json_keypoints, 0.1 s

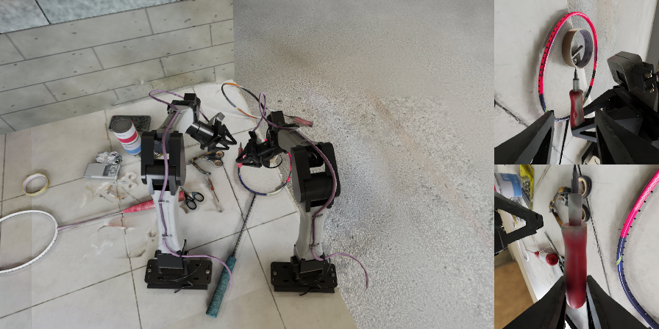R 364 11 92, -1 76 -65, -3 -65 -76, 16. L 415 52 118, 1 -76 -65, 2 -65 76, 37. Camera -176 -6 970, 51 0 -86, 2 -100 2
{"right": {"points": [364.6, -79.7, 170.5, 364.0, 23.3, 106.2, 363.1, -0.4, 78.6]}, "left": {"points": [413.1, 144.1, 195.4, 415.2, 34.1, 139.7, 414.1, 70.8, 96.1]}}

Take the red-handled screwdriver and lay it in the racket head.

{"right": {"points": [365.1, -77.4, 171.5, 365.8, 17.2, 96.9, 365.0, 3.5, 82.3]}, "left": {"points": [401.2, 163.8, 208.5, 406.9, 62.0, 140.3, 402.4, 97.5, 105.3]}}
